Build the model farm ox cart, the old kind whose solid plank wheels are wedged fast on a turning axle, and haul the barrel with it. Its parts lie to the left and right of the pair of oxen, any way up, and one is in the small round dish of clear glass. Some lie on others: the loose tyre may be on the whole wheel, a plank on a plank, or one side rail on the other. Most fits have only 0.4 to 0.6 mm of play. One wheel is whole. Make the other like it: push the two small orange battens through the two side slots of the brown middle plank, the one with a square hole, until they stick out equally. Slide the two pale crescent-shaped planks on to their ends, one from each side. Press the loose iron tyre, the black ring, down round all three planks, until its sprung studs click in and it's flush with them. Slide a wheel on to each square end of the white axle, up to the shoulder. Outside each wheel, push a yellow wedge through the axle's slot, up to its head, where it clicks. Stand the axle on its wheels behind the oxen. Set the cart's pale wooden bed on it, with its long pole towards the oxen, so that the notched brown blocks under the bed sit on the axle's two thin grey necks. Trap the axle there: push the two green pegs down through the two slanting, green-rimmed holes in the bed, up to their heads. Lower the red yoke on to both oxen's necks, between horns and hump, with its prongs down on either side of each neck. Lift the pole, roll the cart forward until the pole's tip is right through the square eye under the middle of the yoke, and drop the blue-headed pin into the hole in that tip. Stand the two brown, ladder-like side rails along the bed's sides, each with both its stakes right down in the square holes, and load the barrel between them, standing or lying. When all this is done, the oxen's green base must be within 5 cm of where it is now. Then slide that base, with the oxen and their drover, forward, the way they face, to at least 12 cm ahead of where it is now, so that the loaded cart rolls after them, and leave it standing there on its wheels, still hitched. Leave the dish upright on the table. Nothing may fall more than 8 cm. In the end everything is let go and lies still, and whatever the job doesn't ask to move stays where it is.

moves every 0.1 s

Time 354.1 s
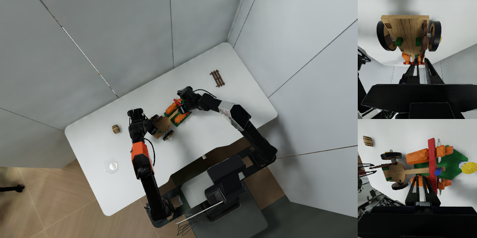C577 R506843341447585502573544552008 L471839320536587534430502571015

R526473532508504501505 L500489502
R529485527507504499500 L501496500
R520490517504503499500 L501498499
R519488519504503500509
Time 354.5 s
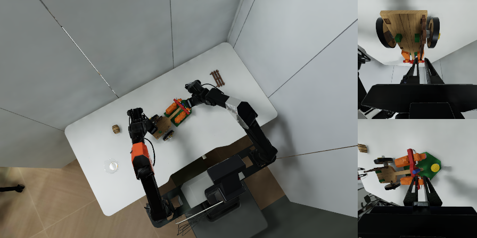C577 R516842349451587509577538551014 L471837320536587534430501571015

R523486523506503499509 L500498500
R529486527506504498505 L500498500
R519485520505503500500
R519486519505503500509
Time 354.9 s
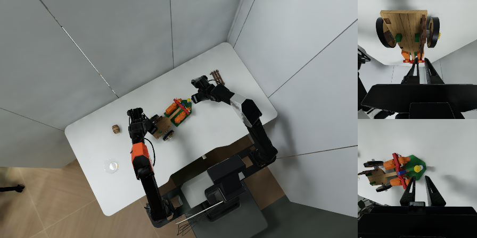C577 R526842357457589515581531550023 L471837320536587535430501571015

R524487522505502498509
R529487527505503498505
R520487521505504500500
R519486521505504499508
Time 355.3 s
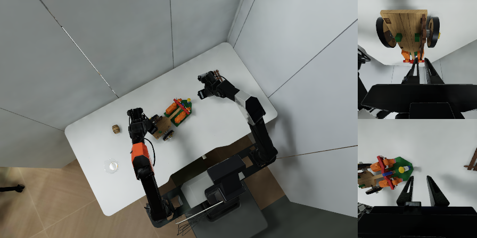C577 R536842364464591520584523548031 L471837320536587535430501571015

R523486523505503498508
R528485527506503498505
R520485523505503500500
R519486521505503499509
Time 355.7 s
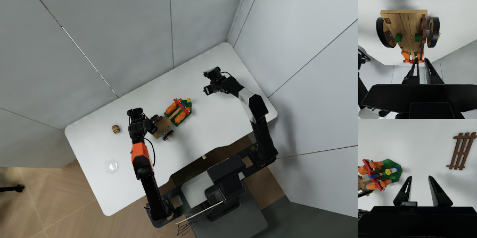C577 R546842371470592523587517546039 L471837320536587535430501571015

R523487524505503497509
R528487527505504497505
R519487523505503499500
R519489521504503498509
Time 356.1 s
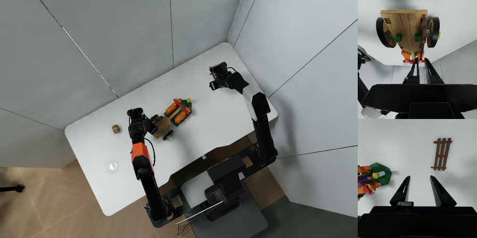C577 R555841377476593527590510543046 L471837320536587535430501571015

R524489524504503497508
R528488528504503497500
R521488522504503498500
R515500518504503499505
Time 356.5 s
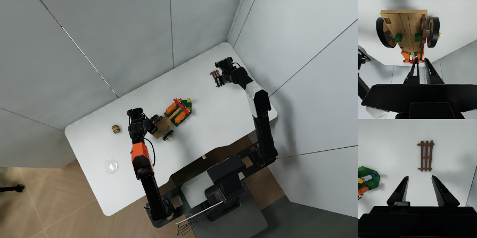C577 R566842385485595529591503540055 L471837320536587535430501571015

R514512516504501499505
R514519515503501499500
R511511511
R503507507503501501500
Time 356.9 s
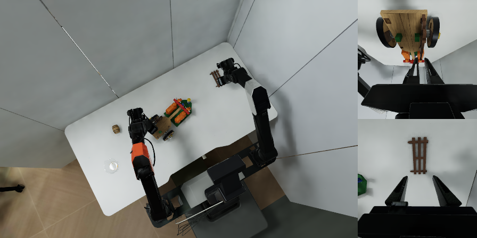C577 R571851388488595528592500539058 L471837320536587535430501571015

R498507506504500502500
R497507505503500502500
R497504505503500502500
R497502505503500502500
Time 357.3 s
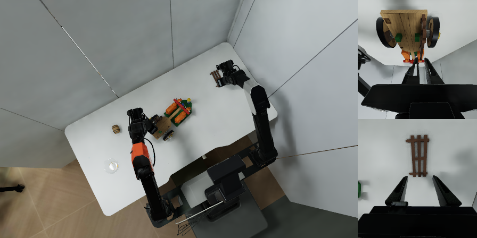C577 R571857388488595529592500539058 L471837320536587535430501571015

R497500505503500502500
R497498506503500502500
R497497506503499502500
R497497506503500502500
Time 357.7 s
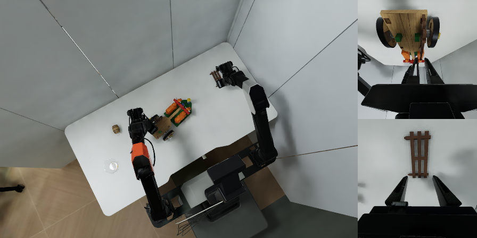C577 R571860388488595529592499539058 L471837320536587535430501571015

R497497506503500502500
R497494506503500502500
R497491506504500502500
R497489507504500503500
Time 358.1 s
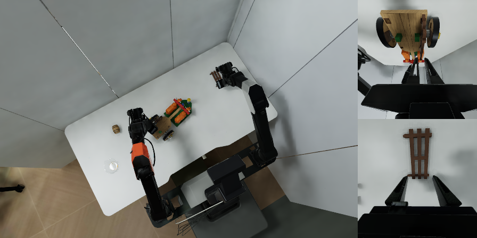C577 R571862388488595529592499539058 L471837320536587535430501571015

R497489506503500502500
R497488507503500502500
R496488507504500503500
R498491505503500502500
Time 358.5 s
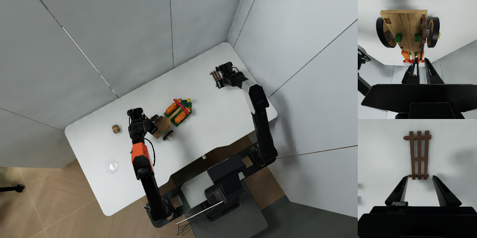C577 R570861388488594530592499539058 L471837320536587535430501571015

R499493504
R499497501
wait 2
R497506502
R495511504
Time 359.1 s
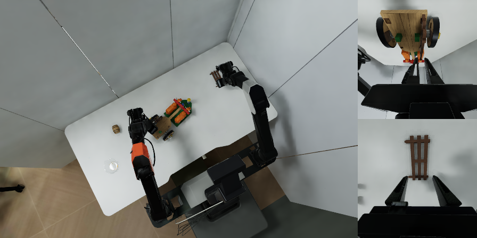C577 R570860389487594532592500539058 L471837320536587535430501571015

R494512505
R495513503
R496510503
R497505502
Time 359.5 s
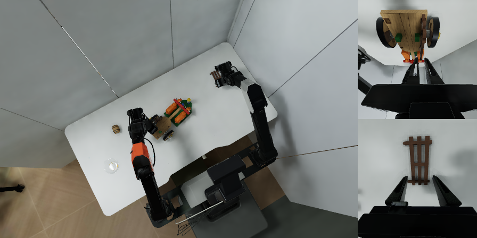C577 R569864391487594531592500539058 L471837320536587535430501571015

R497505502
R497506502
R497507503
R498507502
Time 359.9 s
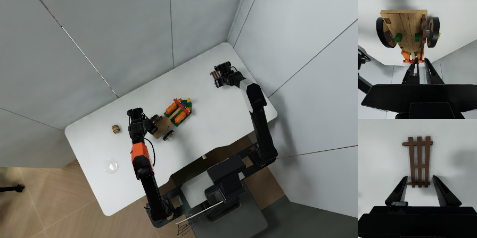C577 R569866392487594531592500539058 L471837320536587535430501571015

R498504501501500500460
R498502501501500500460
R499501500500500500460
R499501499500499500460
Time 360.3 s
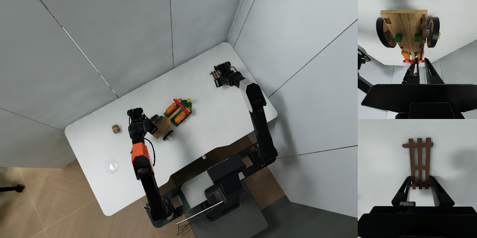C577 R569867393487594532592500539042 L471837320536587535430501571015

R499501499500500500460
R499501499500500500460
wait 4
R499487498
R498473496
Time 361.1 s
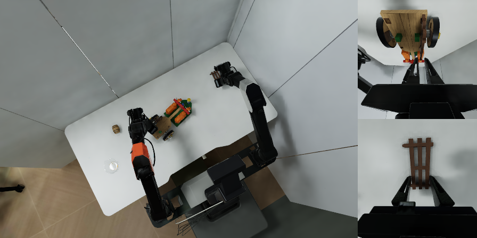C577 R569867392487594532592500539042 L471837320536587535430501571015

R495473484502493499490
R490475476506486499490
R493487477503489498490
R493493474502490498490
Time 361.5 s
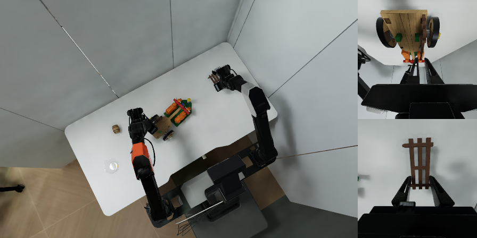C577 R566858384484593533586497551042 L471837320536587535430501571015

R492493471504487498490
R494495472503489497490
R492490474504488498490
R491489471505485498490
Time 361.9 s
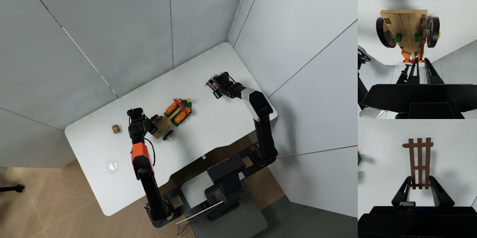C577 R562856373481592535574490567042 L471837320536587535430501571015

R493492476503489499490
R492492475504489499490
R491491471506485498490
R493494475503489498490
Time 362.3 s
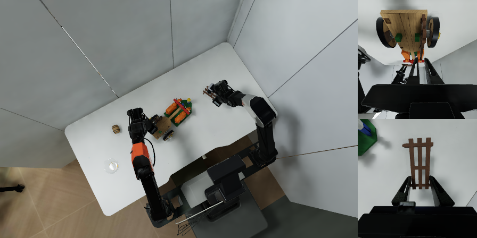C577 R559853362477590536560485578042 L471837320536587535430501571015

R492491476504488499490
R490491472506484499490
R494494478503490499490
R492493479503489499490
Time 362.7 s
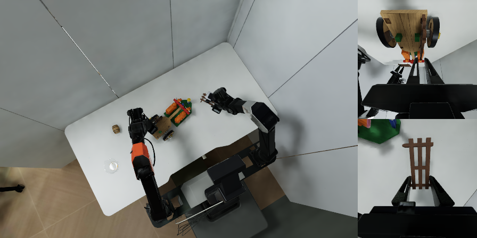C577 R555851353472589536546479586042 L471837320536587535430501571015

R490492474506484498490
R487492467506482498490
R486492468506482499490
R486492470506481499490
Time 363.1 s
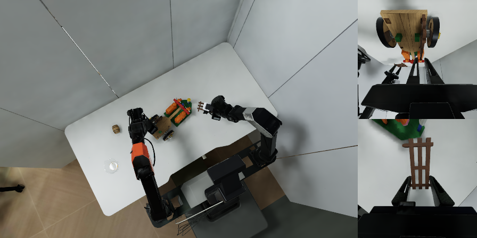C577 R551849343466587536525472593042 L471837320536587535430501571015

R487493470506481499490
R486493470507482500490
R485494470507482500490
R485495471507482499490 L513501492495500493500
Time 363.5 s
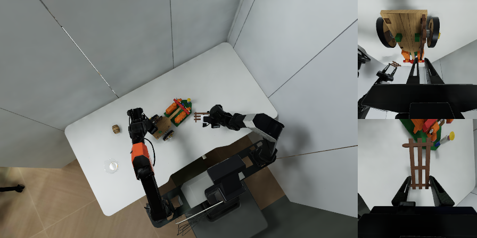C577 R546847331458584534500463593042 L471837320536587535430501571015

R484495473507483500490 L526501484491501487500
R489496482504489500490 L522502487493501491500
R490497482505489500490 L522502487492501491500
R486496479507485500490 L529502482489501487500
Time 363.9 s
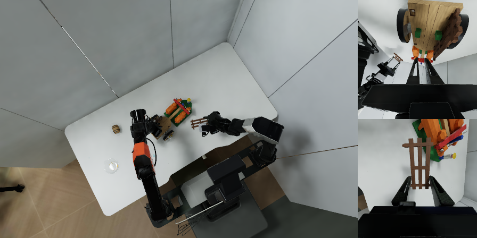C577 R540845321452582531479455587042 L481836314551583524432521571015

R489497483504489500490 L521502487492501491500
R489498484504490500490 L522503486491501491506
R485498480507485500490 L529502482488500487506
R488498483505489501490 L521504486491501491500
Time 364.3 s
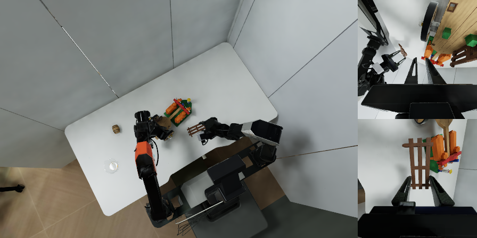C577 R535844314446579528464448578042 L490836308563577514437539567020

R488498483505490501490 L522504486490501492500
R485499479507486500490 L528503483487501488500
R489500483504489500490 L521503486491501492500
R490499485504491500490 L519505487491501493500
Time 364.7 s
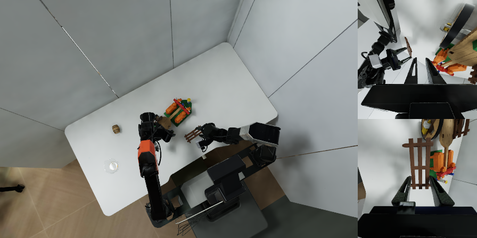C577 R530843307442577525453443567042 L498836303572569504444555562020

R487497485506490501490 L521502487490501492500
R486498483505489501490 L521503487490501492500
R492499490503494501490 L514504492494501495500
R493498493503495501490 L511504493494500497506
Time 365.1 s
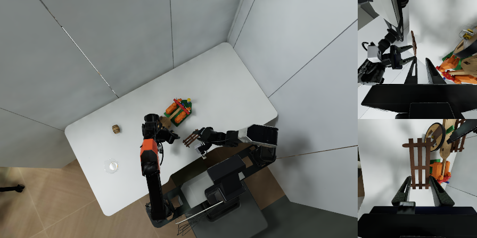C577 R527843302439576523446439559042 L504836299577563497449564557020

R492498492503495501490 L511502493494500496506
R492499492503495501490 L511502492494501496500
R493498493503496501490 L509503493495501497500
R494498495502497501490 L508503495496500497500
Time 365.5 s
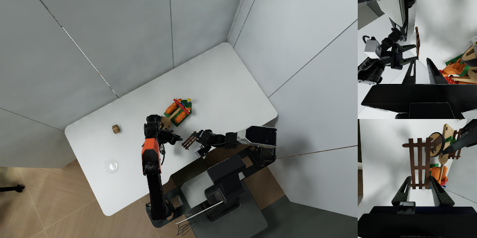C577 R525843299437575522443437552042 L508836297580559493452570553025

R494498495502496501490 L508502495496500497500
R494498495502496501490 L508502495496500498500
R494498495502497501490 L508502495496500498500
R495498497 L506502497497501498500
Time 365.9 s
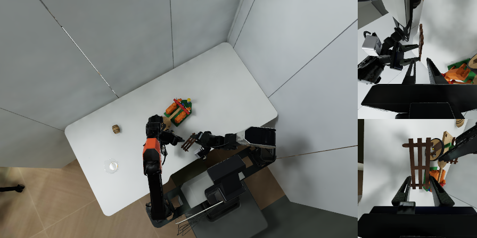C577 R523843297436574520441435548042 L511837295582556490455575549025

R496498499 L503501499
R497498501 L501502500
R497498501
R498498501
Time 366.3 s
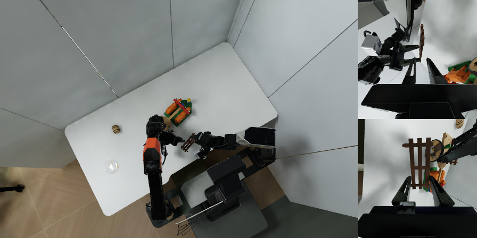C577 R523843296435574520441435547042 L511837294582556489455575548025

R498498501
R499499501
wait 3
L506504499
L510507499
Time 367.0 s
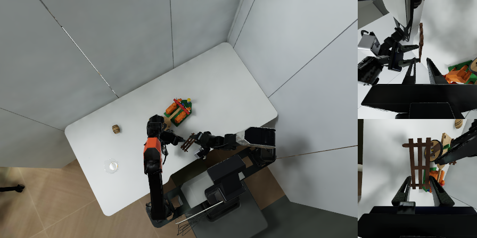C577 R523843297435573520441435547042 L512838295583555490456575548025

L512507498
L510506498501501500500
L506504498
L505503498
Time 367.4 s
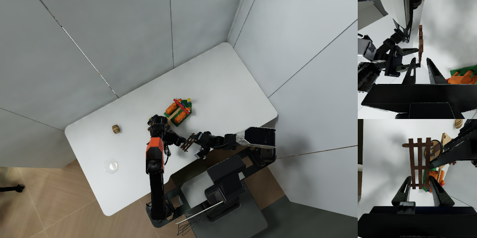C577 R523843297435573520441435547042 L515841294583555489456575549025

L506503499
L507503499
L507503499
L504501499
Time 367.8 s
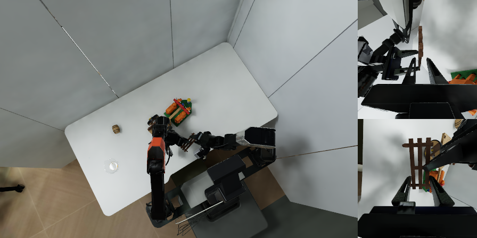C577 R523843297435573520441435547042 L518843294583555489456575549025

L502499499500500500475
L500498500500499500475
L500498500501499500488
L499499500501499500495
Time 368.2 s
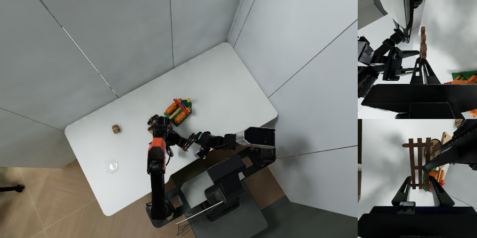C577 R523843297435573521441434547042 L518842294583555489457576549006

L499499500500500500495
L499499500500500500495
hold
hold
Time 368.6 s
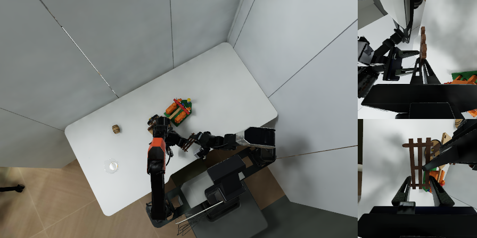C577 R523843297435573520441435547042 L518842294583555489456576549006

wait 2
R500500500500499500514
R500500500500499500514
R500500500500500500512
hold
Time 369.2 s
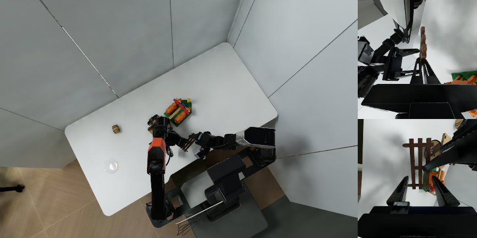C577 R523843297435573520440435546054 L518842294583555489456576548006

hold
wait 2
R506494498
R512488497
R518479495
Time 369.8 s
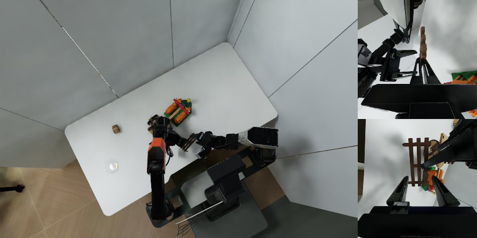C577 R524841296435573520441434547055 L518842294583555489456576548006

R523475492
R515483494
R506493497
R502502499
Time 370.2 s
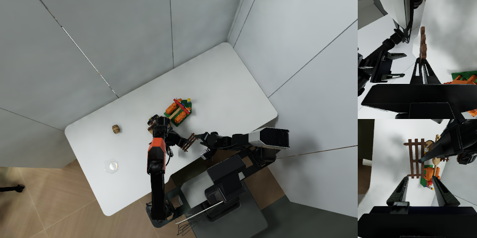C577 R529833295434572520442433547055 L518842294583555489456576548006

R502503499
R502503499
R502503499
R501502499
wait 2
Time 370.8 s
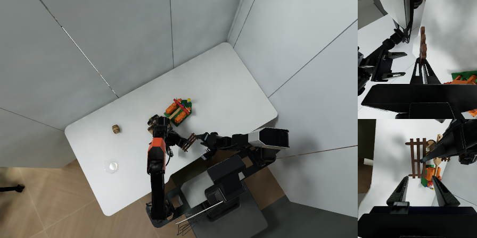C577 R529834295434573520441434547055 L518842294583555489456576548006

hold
hold
R495498509494507500490 L488498506506500506495
R489496517488513500490 L476496511512500512495
R484492523487515502485 L470492514515499514495
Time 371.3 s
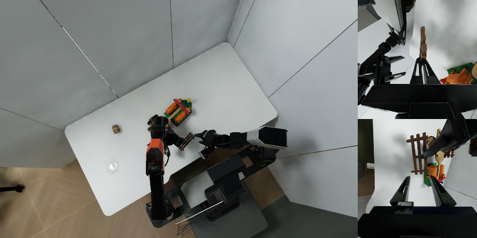C577 R528834296437575519445439557046 L514843295578562492451569553006

R484491525488515502490 L469489516516499515495
R485493524487515502485 L470489515515499515495
R485493523487515502489 L471489515515499514495
R485494524487515502484 L471490514514500515495
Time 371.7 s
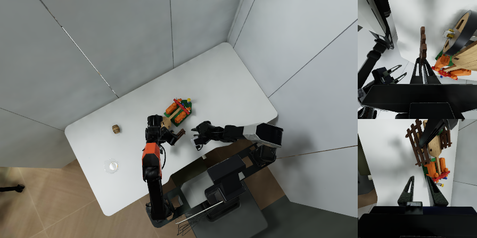C577 R522831305439578517463453580024 L501841301560580508437541566006

R485494524487515502489 L471491512513500516495
R485497524487515502487 L472491512512499516495
R485498524488514502491 L472491513512499515495
R485501524488514502488 L473491513512499516495
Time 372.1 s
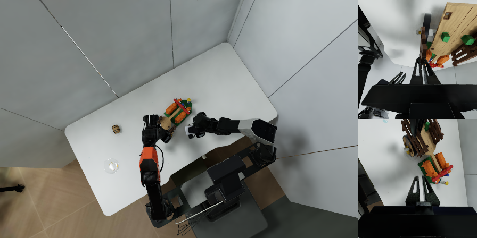C577 R517831313441579515482469593003 L489838306540589522430514571006

R485503524487514502493 L473494512512499516495
R485506524486514502500 L484500507507500509495
R486507525487515501500 L493507503502499502495
R486509525487515501500 L498508501
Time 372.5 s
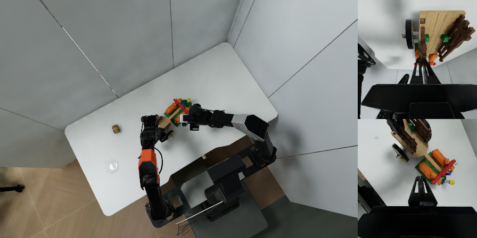C577 R511833321442581511503489599000 L483838309530590530429500571006

R485510524487514502500 L499505500
R486513525487514502500 L500503500
R486515525486514501500 L500502500
R486516526486514501500
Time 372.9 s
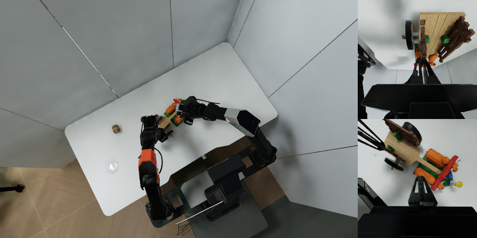C577 R505838329442581506523510597000 L483838309530591530429500571006

R485516526487514502500
R488515524488513501500
R490514519489510501500
R492510515492507501500
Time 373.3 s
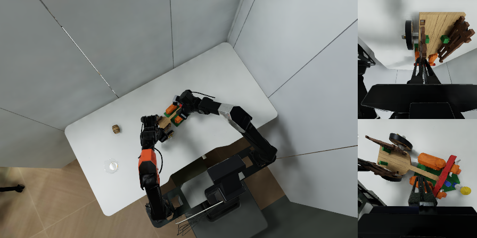C577 R501844336442581501537525590000 L483838309530590530429500571006

R496510510497504501500
R499509506
R500508504
R501508503
